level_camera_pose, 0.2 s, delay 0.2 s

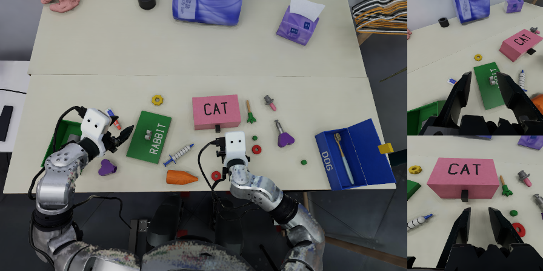R 99 639 167, -3 63 78, 100 -4 8, 31. L -193 553 187, 43 55 71, 85 0 -52, 45. Camera 691, 3 96 27, 100 -3 0
R525660292497563578600496508031 L452638297543555571585500448045

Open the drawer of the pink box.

R519660293494559581600499508032
